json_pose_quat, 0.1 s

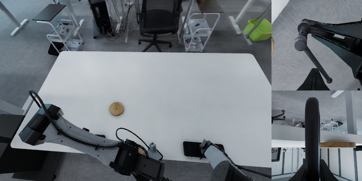R -117 -57 38, 72 40 -57, -49 87 -1, 13. L -119 -8 94, -25 -23 -94, -66 -67 33, 0. Camera -81 1 723, 50 8 -86, 8 -100 -4
{"right": {"position": [-0.117, -0.057, 0.038], "rotation": [0.448, -0.228, 0.857, 0.113], "gripper": 0.013}, "left": {"position": [-0.119, -0.008, 0.094], "rotation": [0.154, 0.911, -0.375, -0.073], "gripper": 0.000}}

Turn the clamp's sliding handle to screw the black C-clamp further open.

{"right": {"gripper": 0.000}, "left": {"position": [-0.118, -0.008, 0.094], "rotation": [0.154, 0.911, -0.375, -0.072]}}
